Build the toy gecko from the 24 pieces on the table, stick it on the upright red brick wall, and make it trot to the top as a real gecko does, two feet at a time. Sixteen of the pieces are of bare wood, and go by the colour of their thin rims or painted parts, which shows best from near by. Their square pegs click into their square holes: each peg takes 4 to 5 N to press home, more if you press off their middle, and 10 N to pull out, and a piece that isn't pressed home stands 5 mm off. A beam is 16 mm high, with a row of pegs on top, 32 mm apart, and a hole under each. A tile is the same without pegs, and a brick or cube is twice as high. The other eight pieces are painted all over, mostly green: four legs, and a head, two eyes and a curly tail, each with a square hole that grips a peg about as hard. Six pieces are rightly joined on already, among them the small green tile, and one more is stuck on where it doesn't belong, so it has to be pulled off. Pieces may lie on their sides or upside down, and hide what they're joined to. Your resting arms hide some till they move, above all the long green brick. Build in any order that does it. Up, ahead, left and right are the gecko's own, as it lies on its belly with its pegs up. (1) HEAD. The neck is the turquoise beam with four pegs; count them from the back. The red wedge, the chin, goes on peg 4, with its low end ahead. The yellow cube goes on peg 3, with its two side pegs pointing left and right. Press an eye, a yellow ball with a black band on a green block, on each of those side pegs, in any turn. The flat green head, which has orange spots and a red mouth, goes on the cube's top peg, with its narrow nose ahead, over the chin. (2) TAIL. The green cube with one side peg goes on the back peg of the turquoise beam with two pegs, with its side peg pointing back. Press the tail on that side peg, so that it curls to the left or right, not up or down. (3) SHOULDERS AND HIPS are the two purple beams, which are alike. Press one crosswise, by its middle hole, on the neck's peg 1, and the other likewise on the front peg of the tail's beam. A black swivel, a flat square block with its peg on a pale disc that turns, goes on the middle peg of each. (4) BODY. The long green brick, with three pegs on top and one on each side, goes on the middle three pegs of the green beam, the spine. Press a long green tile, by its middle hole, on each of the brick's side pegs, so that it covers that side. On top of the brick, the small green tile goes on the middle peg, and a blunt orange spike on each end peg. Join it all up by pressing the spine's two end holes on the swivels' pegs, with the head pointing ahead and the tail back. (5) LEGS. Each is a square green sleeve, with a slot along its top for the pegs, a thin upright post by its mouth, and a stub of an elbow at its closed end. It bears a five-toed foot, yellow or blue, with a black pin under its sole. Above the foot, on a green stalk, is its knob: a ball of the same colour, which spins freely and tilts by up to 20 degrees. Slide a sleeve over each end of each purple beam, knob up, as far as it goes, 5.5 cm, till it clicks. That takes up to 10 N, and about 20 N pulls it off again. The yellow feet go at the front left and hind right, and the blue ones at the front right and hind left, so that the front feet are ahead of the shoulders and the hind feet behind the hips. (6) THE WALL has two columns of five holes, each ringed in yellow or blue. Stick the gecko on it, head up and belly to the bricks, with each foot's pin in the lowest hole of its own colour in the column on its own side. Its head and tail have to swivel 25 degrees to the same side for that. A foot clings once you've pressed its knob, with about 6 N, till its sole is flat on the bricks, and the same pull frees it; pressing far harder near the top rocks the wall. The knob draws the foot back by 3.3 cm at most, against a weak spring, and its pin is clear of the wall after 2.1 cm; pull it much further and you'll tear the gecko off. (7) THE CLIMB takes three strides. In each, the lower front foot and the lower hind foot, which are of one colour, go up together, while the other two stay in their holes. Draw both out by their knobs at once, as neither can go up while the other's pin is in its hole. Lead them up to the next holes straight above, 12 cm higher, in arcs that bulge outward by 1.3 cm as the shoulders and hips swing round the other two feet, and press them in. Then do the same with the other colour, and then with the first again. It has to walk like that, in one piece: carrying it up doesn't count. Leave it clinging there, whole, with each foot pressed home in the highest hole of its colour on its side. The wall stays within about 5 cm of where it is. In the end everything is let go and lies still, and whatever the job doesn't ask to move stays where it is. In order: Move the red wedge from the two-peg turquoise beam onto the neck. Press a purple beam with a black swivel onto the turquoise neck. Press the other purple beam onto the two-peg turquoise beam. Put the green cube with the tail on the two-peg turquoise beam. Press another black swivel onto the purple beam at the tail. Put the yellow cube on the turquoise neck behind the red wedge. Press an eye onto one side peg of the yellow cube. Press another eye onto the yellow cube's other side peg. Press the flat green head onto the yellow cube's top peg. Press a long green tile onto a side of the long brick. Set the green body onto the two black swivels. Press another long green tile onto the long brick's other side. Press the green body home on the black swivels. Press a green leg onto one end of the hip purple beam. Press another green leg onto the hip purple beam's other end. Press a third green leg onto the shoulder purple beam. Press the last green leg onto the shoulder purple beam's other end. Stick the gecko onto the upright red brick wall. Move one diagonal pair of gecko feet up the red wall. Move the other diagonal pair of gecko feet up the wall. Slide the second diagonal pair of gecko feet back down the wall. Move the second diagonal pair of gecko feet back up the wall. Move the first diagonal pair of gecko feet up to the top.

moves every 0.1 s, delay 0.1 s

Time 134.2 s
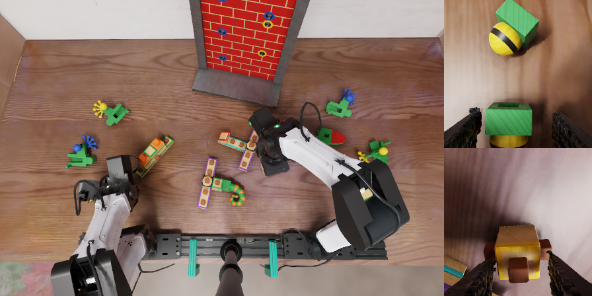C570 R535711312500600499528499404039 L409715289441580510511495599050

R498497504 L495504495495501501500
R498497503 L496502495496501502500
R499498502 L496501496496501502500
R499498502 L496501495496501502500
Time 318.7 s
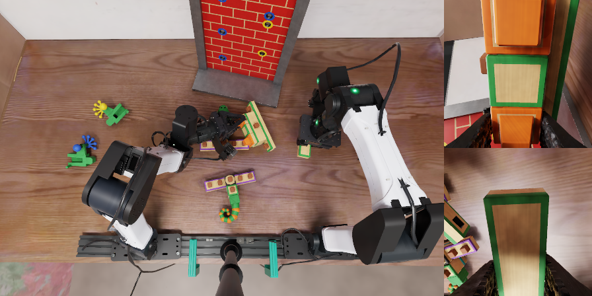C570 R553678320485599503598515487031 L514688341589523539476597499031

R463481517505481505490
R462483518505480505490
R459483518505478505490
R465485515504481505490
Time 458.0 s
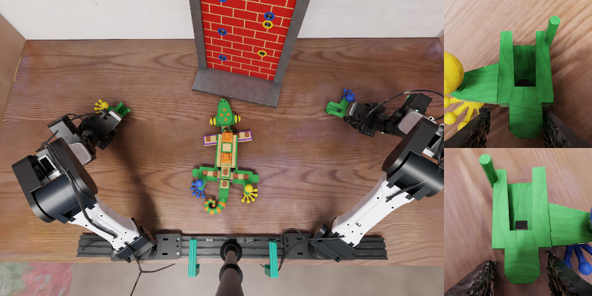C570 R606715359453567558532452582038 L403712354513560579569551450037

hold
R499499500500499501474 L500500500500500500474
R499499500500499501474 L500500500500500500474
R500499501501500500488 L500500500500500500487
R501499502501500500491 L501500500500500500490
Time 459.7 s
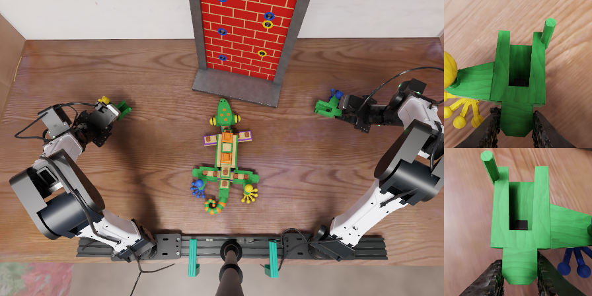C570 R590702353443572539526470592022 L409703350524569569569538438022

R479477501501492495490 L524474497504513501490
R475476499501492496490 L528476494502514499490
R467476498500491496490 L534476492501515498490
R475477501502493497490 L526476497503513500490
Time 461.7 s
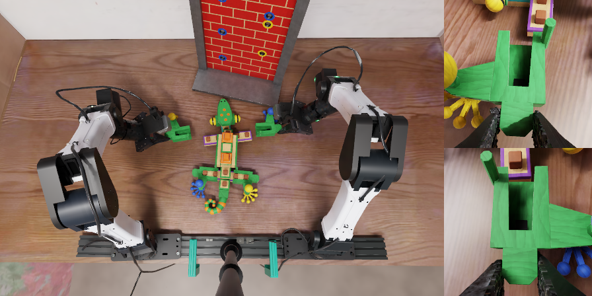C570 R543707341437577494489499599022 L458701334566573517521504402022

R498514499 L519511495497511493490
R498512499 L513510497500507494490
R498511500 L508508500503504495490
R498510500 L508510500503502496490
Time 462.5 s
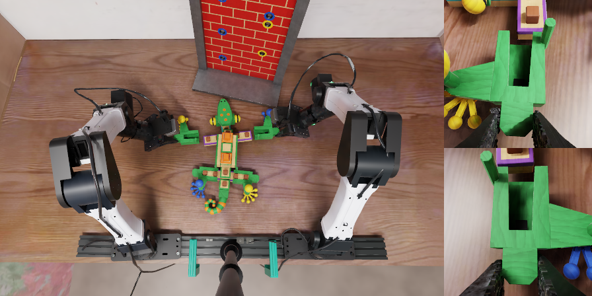C570 R543712341437577494489499599022 L462708335569572511512503401022

R499503500 L507510489497501496490
R499503500 L507510489497501496490
R499503500 L507511489497501496490
R499503500 L507510489496500496490
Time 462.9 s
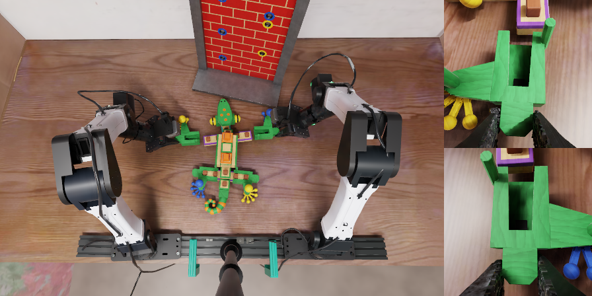C570 R543712341437577494489499599022 L462711335569572511512504401022

L507507488496500496490
L507504488496500496490
L506503489497500496490
L506503489497500496490
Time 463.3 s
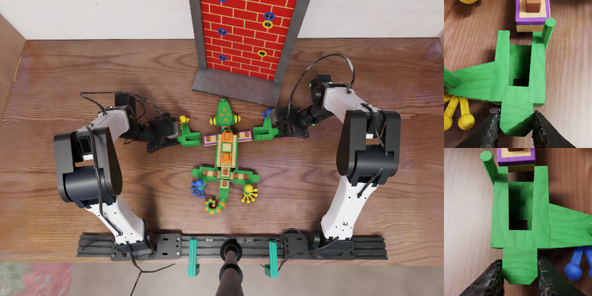C570 R543713341437577493489500599022 L462712335569572511512503401022

L506502489497500496490
L506502489496500496490
L505502489497500496490
L505502489497500496490
L505502489497500496490
L505502489497500496490
L505502489497500496490
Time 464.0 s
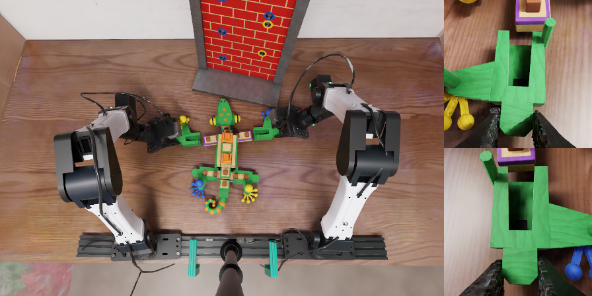C570 R543713341437577493489500599022 L463713335569571510512503401022

L504500492497501497490
L503499496
L502499498
hold
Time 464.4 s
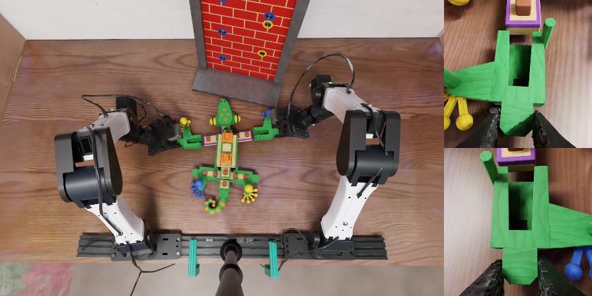C570 R543713341437577493489500599022 L464713333571570509512501401022

hold
R499499500499498500490 L501499498500499499490
R499499500498497500490 L502499498
R498499502498497500490 L503498497498498499490
R498498503499496499490 L502497499499497500490
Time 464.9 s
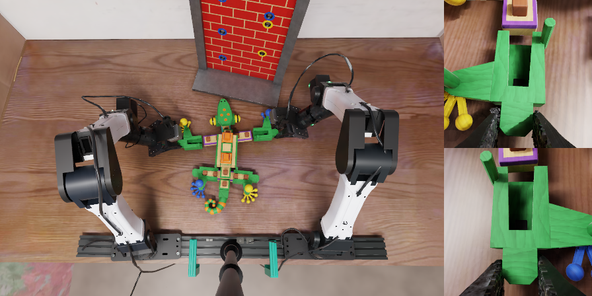C570 R542714341436577490488503599022 L464713332571569508512499401022

R498497502499496499490 L502496499499497500490
R498497502499496498490 L502495498499496500490
R500498502501497498490 L502494499
R502499502501498498490 L501494499
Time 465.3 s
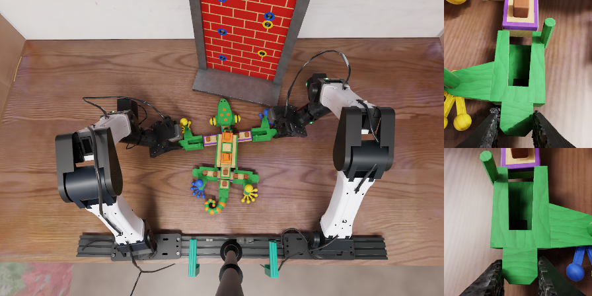C570 R541713341437576486486506599022 L465713332572569509515497401022

R503499502501498498490 L500495500
R503499502501498498490 L499495500
R503499502502498498490 L499495500
R503499502502498498490 L499495500
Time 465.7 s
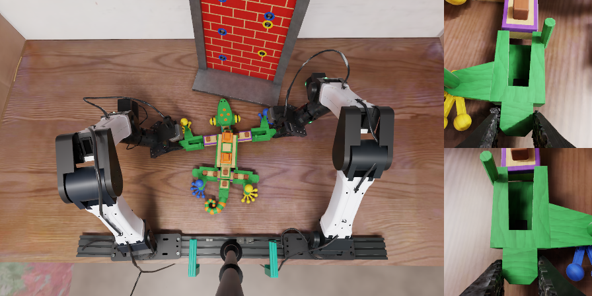C570 R541713341437576486485506599022 L465713332572569509516496401022

R503499502 L499495501
R503499502 L499495501
R503499502 L499495501
R503499502 L499495501
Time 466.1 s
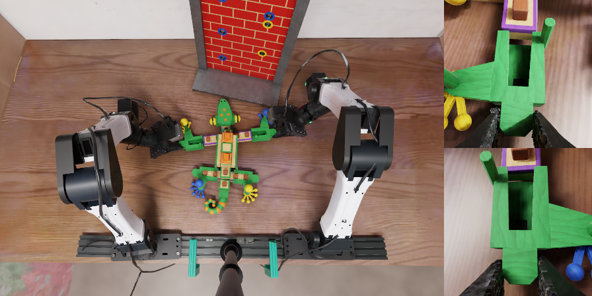C570 R541713341437576486484506599022 L465713332572569509516496401022

R503499502 L499496501
R503499501 L499496501
R502500501 L499496501
L499496502
L499496502
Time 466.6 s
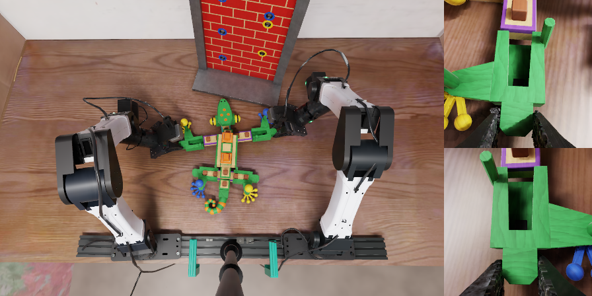C570 R541713341438577486483505598022 L465713331572569509516496401022

L499496502
L499496502503500502490
L499496502503500502490
L499496502
L498498501
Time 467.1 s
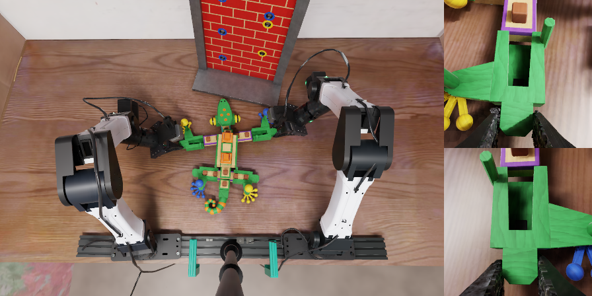C570 R541713341438577486483505598022 L465713332572569510516497401022

L498498501
L498498501
L498498501
L498498501
L498498501
L498499501
hold
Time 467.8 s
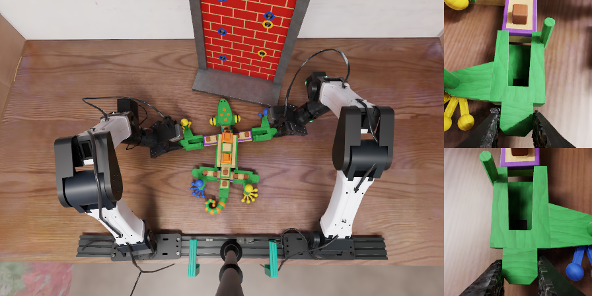C570 R541713341438577486483505598022 L465712332571569511516498401022

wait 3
R500500499 L500500501
R498500499499501500490 L501500501
R497500498 L501500502
R497500498498501500490 L502500502
R495500498 L504500502
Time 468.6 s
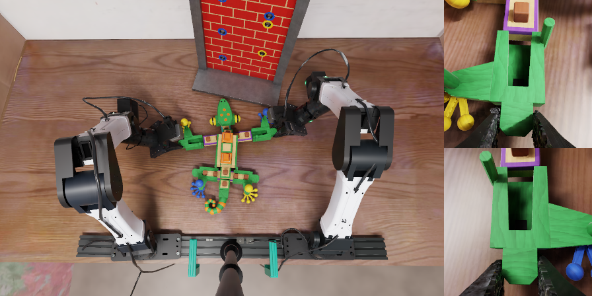C570 R541713341438577486483505598022 L465712332571570511516499401022

R494500498 L505499502
R493500498 L506499501
R493500499 L506499501499501499490
R493500499498501500490 L507499501
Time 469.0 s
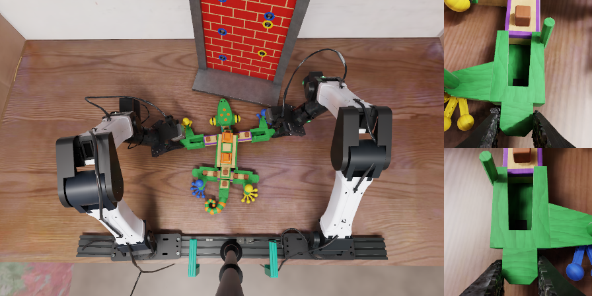C570 R539713341438577485482505598022 L466712332571570511516499401022

R493500499 L507499501
R494500499 L506499502
R496500499 L505499501
R496500499 L503500501
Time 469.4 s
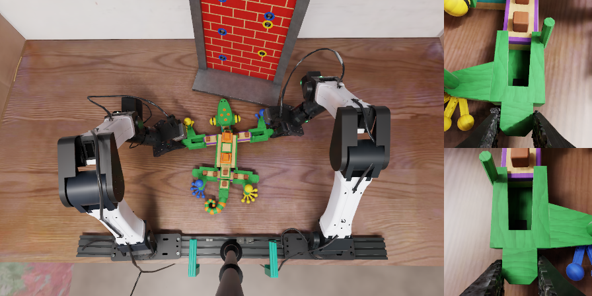C570 R538713341439578484482506598022 L467712332571570511516499401022

R496500500 L503500501
R496500499 L503500501
R496500500 L503500501
R496500499 L503500501
R496500500 L503500501
R496500499 L503500501
R496500500 L502500501
R496500499 L502500501
R496500500 L502500501
R496500500 L502500501
R492500499 L506500502
R488500498 L510500502
R484500498500502501490 L514500503
R481500496 L516500502
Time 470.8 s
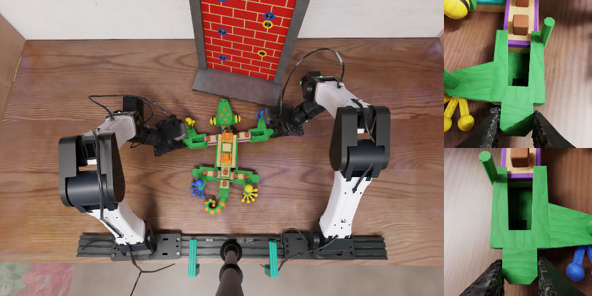C570 R538713341439578485482506598022 L469712333571570510515500401022

R480499493498503501490 L510500501498499500490
R478499491497503501490 L512500501
R475500490497502502490 L515500502
R473500488497502503490 L515500501
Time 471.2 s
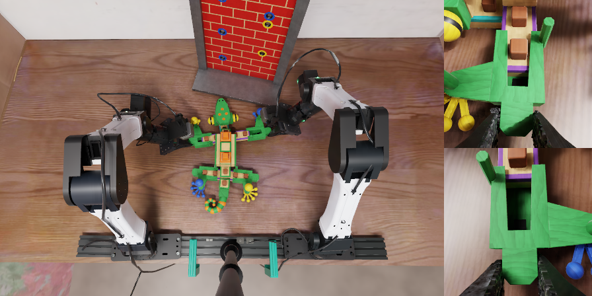C570 R536713342440579487483503599022 L473712334570570510514500401022

R474499486496502503490 L514500500
R481498487496503502490 L515500500498500500490
R471492485495501508490 L524492498499503494490
R461486482495499513490 L531485497501506489490
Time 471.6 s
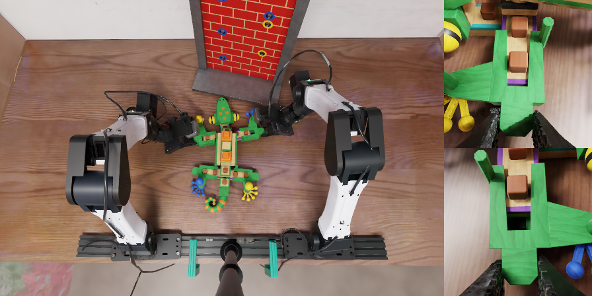C570 R530714342440579488484502599022 L477712335570571510514500401022

R454479479494497519490 L534477496502508483490
R445472476493496524490 L540470494503510478490
R448473477493496524490 L539470494503510478490
R453473478493496523490 L536471493502510479490
